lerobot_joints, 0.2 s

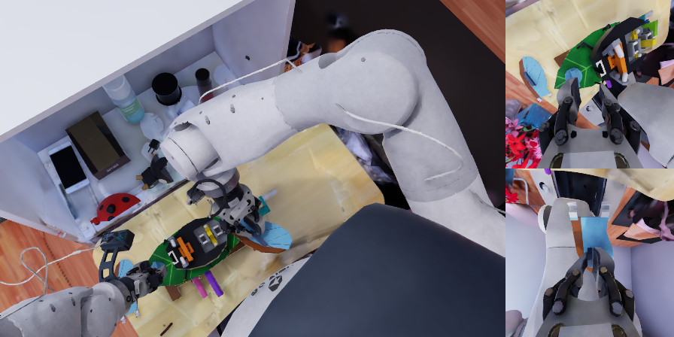R joints 30 -92 -53 -91 85 33 71, 238 -33 307, -59 -4 -81, 16 -98 -7, 7. L joints -21 -64 84 -115 -40 -14 14, 305 183 175, 14 -50 -85, -44 -80 40, 33. Camera 131 39 1150, 25 -17 -95, -57 -82 0
{"right_j1.pos": 30.0, "right_j2.pos": -91.6, "right_j3.pos": -52.8, "right_j4.pos": -91.3, "right_j5.pos": 84.9, "right_j6.pos": 33.0, "right_j7.pos": 70.6, "right_grip.pos": 6, "left_j1.pos": -21.4, "left_j2.pos": -64.3, "left_j3.pos": 84.4, "left_j4.pos": -114.8, "left_j5.pos": -39.6, "left_j6.pos": -13.5, "left_j7.pos": 13.9, "left_grip.pos": 26}

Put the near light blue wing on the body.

{"right_j1.pos": 24.4, "right_j2.pos": -95.8, "right_j3.pos": -52.8, "right_j4.pos": -83.4, "right_j5.pos": 89.0, "right_j6.pos": 37.8, "right_j7.pos": 71.4, "right_grip.pos": 0, "left_j1.pos": -21.4, "left_j2.pos": -64.3, "left_j3.pos": 84.4, "left_j4.pos": -114.8, "left_j5.pos": -39.6, "left_j6.pos": -13.5, "left_j7.pos": 13.9, "left_grip.pos": 27}
